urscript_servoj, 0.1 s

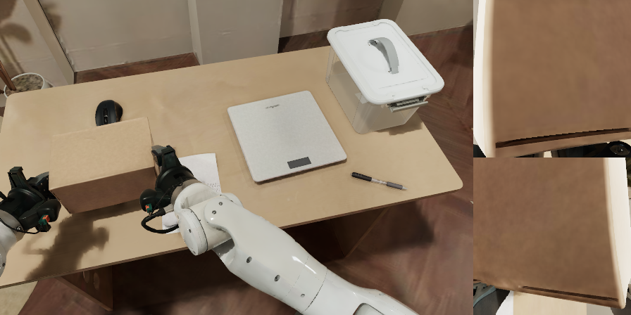R joints -66 -85 40 -90 -62 28 33, 517 137 132, 78 44 -45, 49 4 87, 73. L joints 95 -36 -86 -92 27 -12 -20, 521 356 131, 85 -28 -44, -48 -6 -88, 0. Camera 89 15 791, 55 -7 -84, -13 -99 0
servoj([-1.1542, -1.4788, 0.6980, -1.5644, -1.0767, 0.4912, 0.5690]) # right
rq_move(36) # right
servoj([1.6656, -0.6319, -1.4987, -1.6019, 0.4716, -0.2035, -0.3459]) # left
rq_move(255) # left

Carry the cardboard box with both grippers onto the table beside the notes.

servoj([-1.1573, -1.5682, 0.6498, -1.4806, -1.1026, 0.5194, 0.5205]) # right
rq_move(40) # right
servoj([1.6903, -0.6107, -1.5246, -1.5185, 0.4618, -0.3082, -0.2993]) # left
